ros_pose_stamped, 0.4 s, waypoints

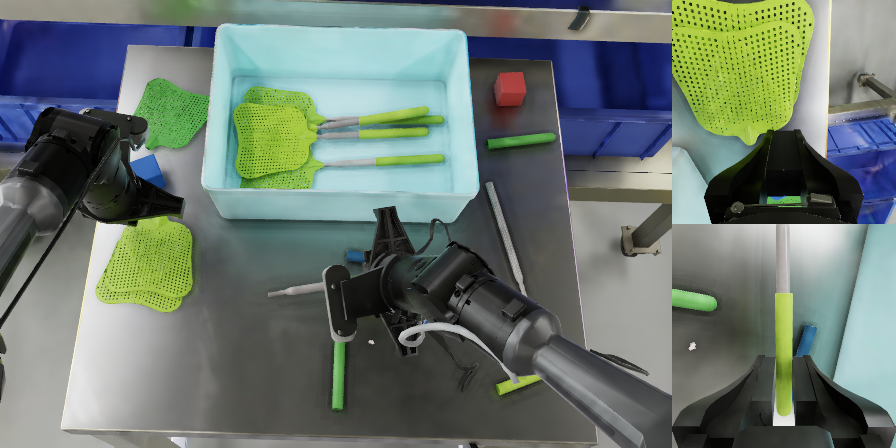R 305 -56 52, 36 22 -91, 90 18 40, 12. L 380 249 40, 14 6 -99, 11 99 7, 0. Camera 16 9 842, 41 -2 -91, 2 -100 3
right_pose: {position: {x: 0.3050, y: -0.0558, z: 0.0524}, orientation: {x: 0.607, y: 0.765, z: 0.204, w: 0.073}}
right_gripper: {position: 0.0118}
left_pose: {position: {x: 0.3796, y: 0.2491, z: 0.0398}, orientation: {x: 0.060, y: 0.995, z: 0.032, w: 0.068}}
left_gripper: {position: 0.0000}

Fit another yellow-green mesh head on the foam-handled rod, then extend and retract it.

right_pose: {position: {x: 0.3047, y: -0.0561, z: 0.0522}, orientation: {x: 0.607, y: 0.765, z: 0.203, w: 0.073}}
right_gripper: {position: 0.0000}
left_pose: {position: {x: 0.3979, y: 0.2424, z: 0.0402}, orientation: {x: 0.038, y: 0.994, z: -0.004, w: 0.107}}
